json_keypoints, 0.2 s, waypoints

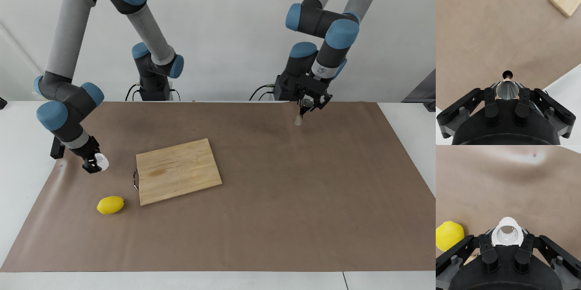R 568 -513 75, 0 0 -100, -97 -23 0, 55. L 406 308 225, 1 0 -100, -66 -75 0, 36. Camera 981 -48 804, -56 2 -83, 1 100 1
{"right": {"points": [568.4, -513.6, 195.0, 604.7, -504.7, 74.9, 531.5, -522.1, 75.0]}, "left": {"points": [405.7, 308.4, 344.5, 388.0, 287.1, 224.5, 424.7, 328.8, 224.6]}}

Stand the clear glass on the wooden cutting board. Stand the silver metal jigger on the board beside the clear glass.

{"right": {"points": [568.3, -513.6, 194.9, 585.2, -509.2, 74.8, 550.8, -517.4, 74.9]}, "left": {"points": [474.6, 192.6, 350.7, 468.2, 184.9, 230.7, 481.4, 199.9, 230.7]}}
